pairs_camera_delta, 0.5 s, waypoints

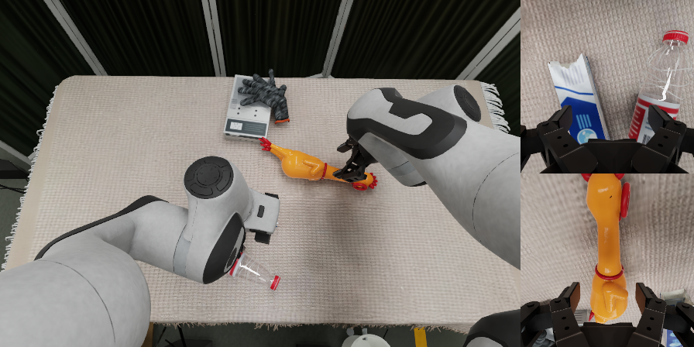R 201 -30 807, -40 25 88, -24 90 -37, 62. L -34 126 747, 11 37 92, -22 91 -34, 85. Camera 844, 1 -37 -93

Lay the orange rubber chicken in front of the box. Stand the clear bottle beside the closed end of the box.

R: position x=+0 y=+0 z=+0 grip=+1 | L: position x=-14 y=+11 z=-8 rotation rx=-1.2 ry=-2.4 rz=-0.4
